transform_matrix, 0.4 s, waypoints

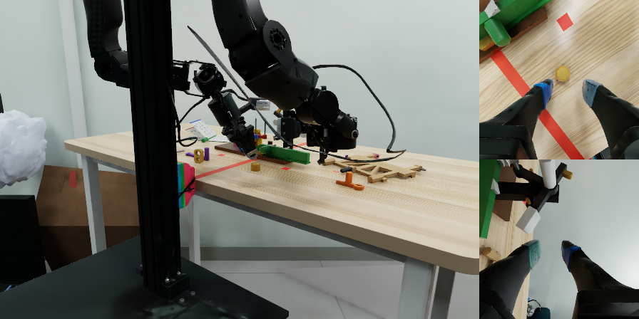R 334 -175 119, 76 65 -3, 0 5 100, 24. L 224 -72 42, 40 -30 -87, -60 -80 0, 37. Camera -400 -547 230, 75 61 -25, 63 -77 0
right matrix: -0.654 0.002 0.756 0.334 0.755 0.051 0.654 -0.175 -0.037 0.999 -0.035 0.119; gripper: 0.024
left matrix: 0.695 -0.598 0.399 0.224 -0.517 -0.802 -0.301 -0.072 0.500 0.003 -0.866 0.042; gripper: 0.037

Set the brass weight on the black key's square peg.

right matrix: -0.654 0.002 0.756 0.334 0.755 0.052 0.653 -0.175 -0.038 0.999 -0.035 0.119; gripper: 0.023
left matrix: 0.676 -0.638 0.370 0.230 -0.560 -0.770 -0.305 -0.068 0.480 -0.002 -0.878 0.023
